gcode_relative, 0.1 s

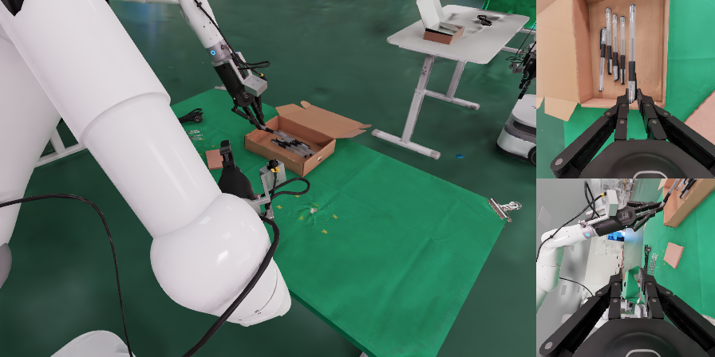R 314 -86 187, 60 80 -6, 9 -14 -99, 26. L 583 55 81, 28 -33 -90, -96 -2 -29, 14. Camera -136 -627 663, 58 52 -63, 67 -74 0

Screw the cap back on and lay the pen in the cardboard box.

T1 G91 G1 X-1.2 Y-10.1 Z1.8 A-5.7 B-6.6 C0.0 S26.5
T2 G91 G1 X3.0 Y-2.1 Z-12.1 A0.0 B-0.1 C0.1 S0.0
